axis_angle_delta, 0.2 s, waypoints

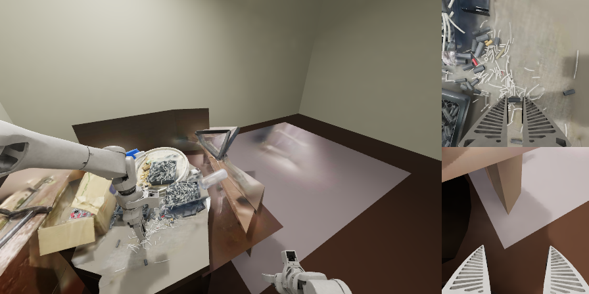R 432 -216 -152, 50 2 -87, 1 -100 -2, 119. L 509 352 21, -1 0 -100, -96 -29 1, 29. Base. Camera 40 23 698, 87 1 -49, 1 -100 0

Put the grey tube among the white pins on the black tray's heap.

right rotation: -0.04 1.00 -0.03 0.1
left position: 0.2 0.0 -0.1; rotation: 0.25 -0.95 -0.21 0.4; gripper: 1.8
base: 0.0 0.0 0.0
